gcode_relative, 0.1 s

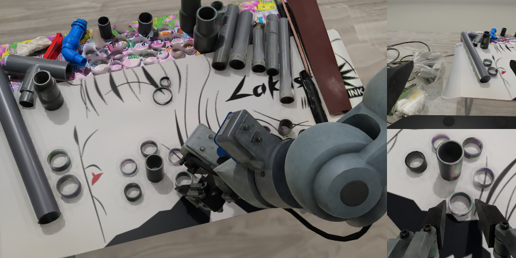R 467 -3 18, 54 24 -81, 42 -91 1, 34. L 415 320 217, 91 -28 -30, -29 -96 2, 101. Camera 221 154 705, 39 -27 -88, -57 -82 0

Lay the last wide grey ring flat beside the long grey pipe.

T1 G91 G1 X0.9 Y0.5 Z2.2 A0.0 B0.0 C0.0 S33.6
